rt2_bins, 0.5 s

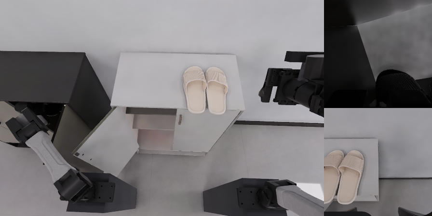R 298 -305 211, 74 0 -68, 0 -100 0, 73. L 517 743 -155, 100 7 1, 7 -97 -25, 3. Camera -33 37 736, 46 3 -89, 4 -100 -1

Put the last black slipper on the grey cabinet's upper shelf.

0 128 128 128 128 128 128 0 128 128 128 128 128 128 255
